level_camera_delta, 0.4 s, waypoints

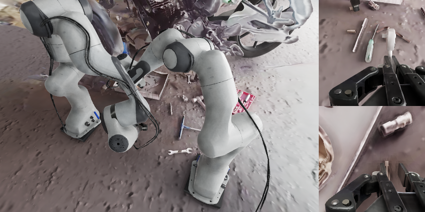R -170 877 849, 9 100 4, 20 2 -98, 26. L -110 776 573, 8 66 74, 99 0 -11, 7. Camera 898, 1 74 67, 100 -1 0

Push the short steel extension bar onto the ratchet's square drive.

R495511503501498503501 L500500500500500500493
